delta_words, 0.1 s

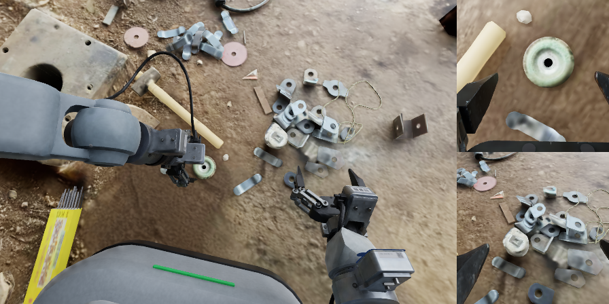R 190 491 58, 5 58 81, 100 0 -6, 101. L -83 641 92, 35 94 -1, -3 0 -100, 90. Camera 708, 0 98 18, 100 0 0

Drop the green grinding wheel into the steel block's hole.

L right 2 down 28 near 6 tipaway 0 close 1
